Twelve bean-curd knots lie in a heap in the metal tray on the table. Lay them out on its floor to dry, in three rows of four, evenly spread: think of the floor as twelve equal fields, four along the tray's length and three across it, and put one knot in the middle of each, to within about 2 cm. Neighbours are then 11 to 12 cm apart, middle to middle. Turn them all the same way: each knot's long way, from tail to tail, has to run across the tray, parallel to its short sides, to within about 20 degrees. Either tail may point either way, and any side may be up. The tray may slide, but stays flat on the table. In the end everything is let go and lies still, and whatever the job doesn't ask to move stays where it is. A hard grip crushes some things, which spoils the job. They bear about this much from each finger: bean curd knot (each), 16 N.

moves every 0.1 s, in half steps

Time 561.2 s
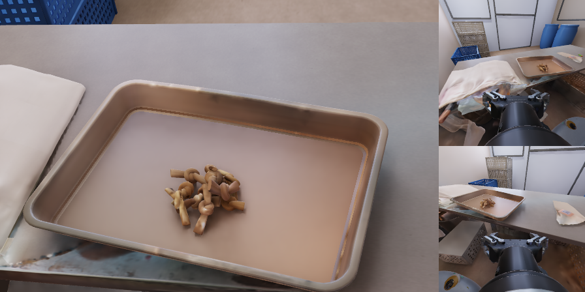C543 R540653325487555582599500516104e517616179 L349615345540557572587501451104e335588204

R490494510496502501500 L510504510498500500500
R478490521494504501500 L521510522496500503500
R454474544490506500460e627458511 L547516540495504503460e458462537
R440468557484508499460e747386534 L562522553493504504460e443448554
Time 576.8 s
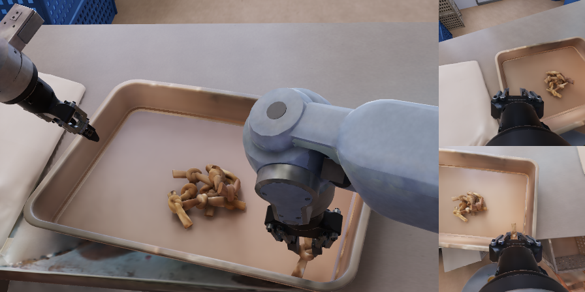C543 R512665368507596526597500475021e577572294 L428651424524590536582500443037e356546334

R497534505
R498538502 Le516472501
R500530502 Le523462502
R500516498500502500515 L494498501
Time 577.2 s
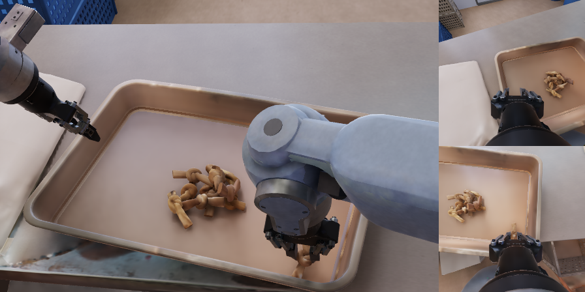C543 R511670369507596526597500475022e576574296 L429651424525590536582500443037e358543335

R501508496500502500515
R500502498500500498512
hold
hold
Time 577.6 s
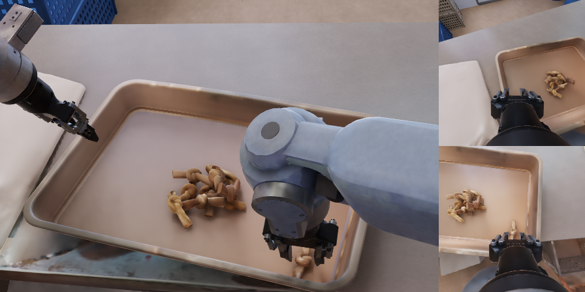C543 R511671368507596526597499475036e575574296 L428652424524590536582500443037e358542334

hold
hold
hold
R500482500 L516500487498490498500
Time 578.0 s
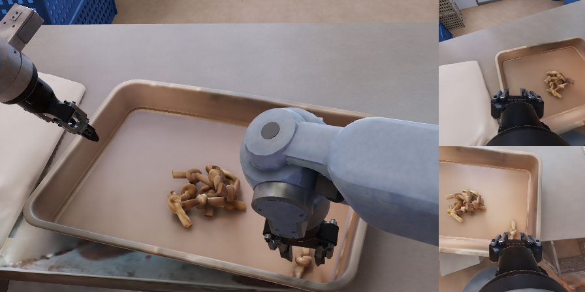C543 R511670368508596526597499475036e576573296 L428652423524590536584500445037e359542335

R500464500 L531502473498478498500
R502428508506496501500 L562504451496462501489e545476513
R505406513510492500500 L578506433492448502489e566478524
R524422548516488499500 L585506424491446504493
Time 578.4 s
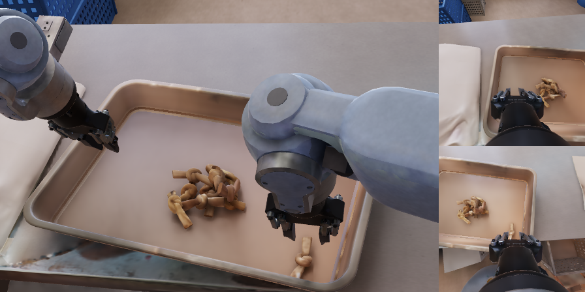C543 R513657371507595530598499479036e578569293 L440652413511592538597498476028e368541338

R544450579520484498500 L587508424492444500500
R560478586518488496500 L589510423492444500500e544594538
R558490586516490497500 L587510424490442500500e539644541
R543498563510494498500 L596516420489440494500
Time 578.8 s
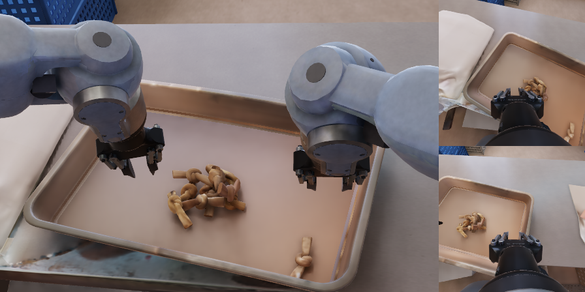C543 R523652387506590543599499488036e580568290 L455654399493593535598500521027e379555345

R533500540506498499500 L595512426489444496500
R514500520 L569508447491460498500e570568513
R505500505 L546506466495474497500e544554506
Re498484502 L519506484498486498500
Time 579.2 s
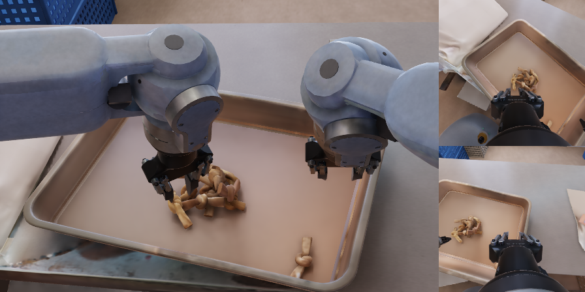C543 R526652391506589544599499489036e580568289 L468655388486595528589500545027e392567347

Re498484502 L509502494
hold
R496498503
hold
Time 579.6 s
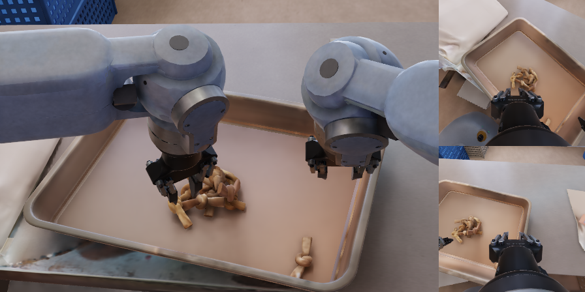C543 R526652391506589545599499489036e580567290 L468655388486595527589500546027e393568348

hold
hold
hold
hold
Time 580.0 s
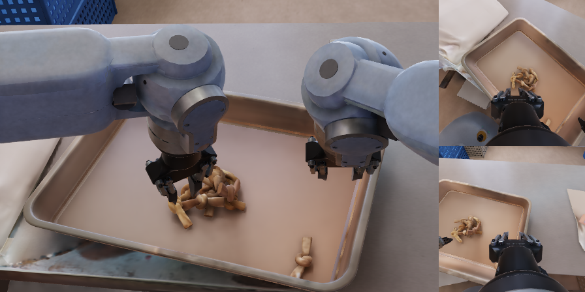C543 R526652391506589544599499489036e580566290 L468655388486595527589500546027e393569347

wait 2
L495512507
L493524514
L488540521
L486548523500498500500e497542496
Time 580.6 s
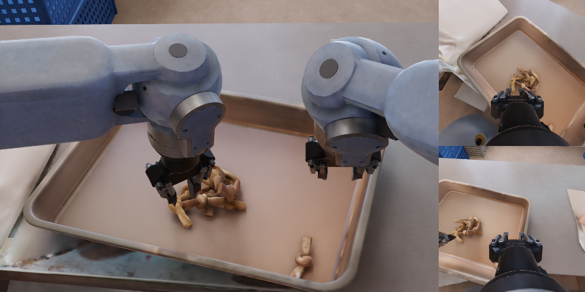C543 R526652391506589544599499489036e580566290 L467660392486595528589500546027e393571347

L487544517e497542496
L493538505
L500518502
L500506500
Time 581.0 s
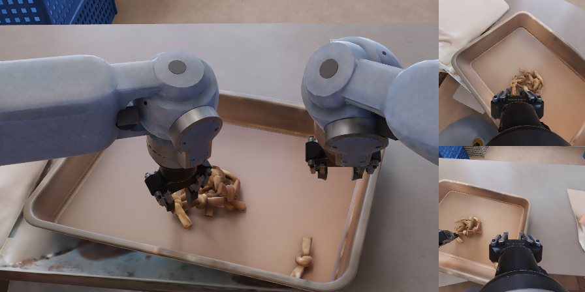C543 R526652391506589544599499489036e580566290 L465666393486595527588500547027e392577347

hold
hold
L500506500
L500508500
L500510500
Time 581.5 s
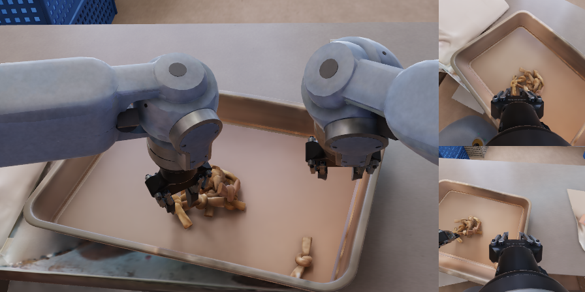C543 R526652391506589544599499489036e580566290 L465667393486595527588500547027e392577347

L500510502
L500512500
L500512500
L500512500
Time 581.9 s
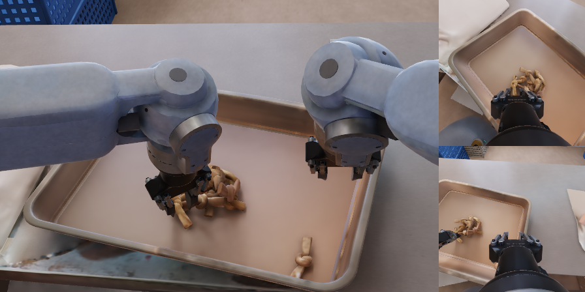C543 R526652391506589544599499489036e580566290 L465669394486595527588500547027e392578347

L502510500
L502506498
L502502498500500500495
L502502500500500500495
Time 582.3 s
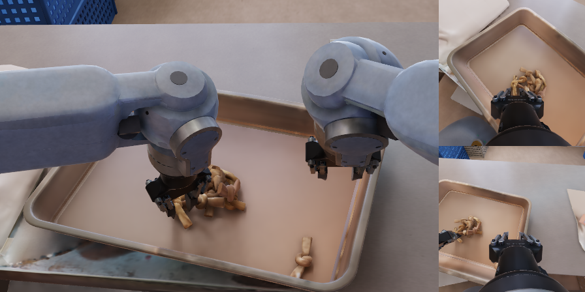C543 R526652391506589544599499489036e580566290 L465670394486595527588500547025e392579347

L502502500500500500494
L502500500500500500494
L502500500500500500494
L502500500500500500494
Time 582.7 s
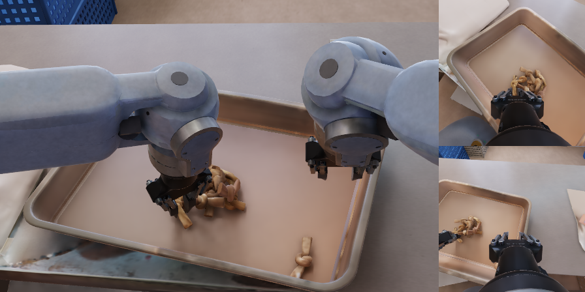C543 R526652391506589544599499489036e580566290 L465670394486595527588500547018e392579347

L502500500500500500494
L500500500500500500494
L500500500500500500495
hold
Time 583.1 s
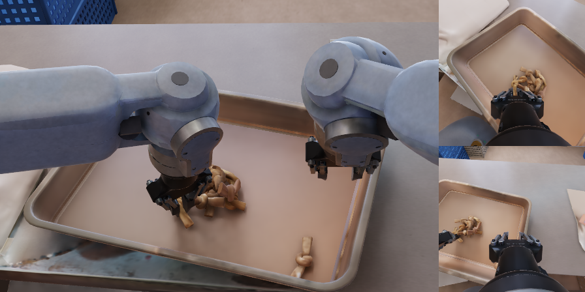C543 R526652391506589544599499489036e580566290 L465670394486595527588500547013e392579347

hold
hold
hold
hold
hold
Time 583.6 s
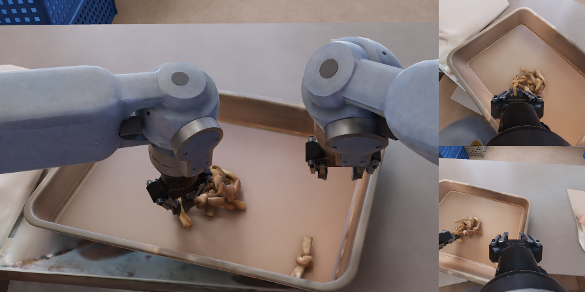C543 R526652391506589544599499489036e580566290 L465670394486595527588500547010e392579347

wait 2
L500500500500500500506
L500500500500500500506
L500500500500500500505
hold
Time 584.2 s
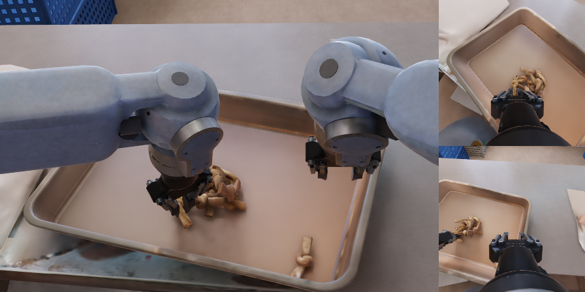C543 R526652391506589544599499489036e580566290 L465670394486595527588500547015e392579347

hold
hold
hold
L500500500500500500492
L500500500500500500492
